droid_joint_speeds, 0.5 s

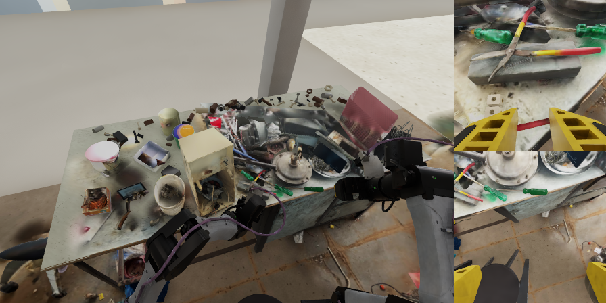R joints -12 76 97 -83 -5 -12, 273 -354 302, 47 -1 -88, 1 -100 1, 94. L joints -52 123 72 12 -24 -14, 383 -74 46, 76 -31 -57, -41 -91 -6, 27. Camera -61 63 856, 67 -4 -74, -4 -100 2

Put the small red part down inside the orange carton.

[0.00, 0.00, 0.00, 0.00, 0.00, 0.00, 0.00, 0.02, -0.56, -0.14, -0.60, 0.07, 0.13, 0.76]
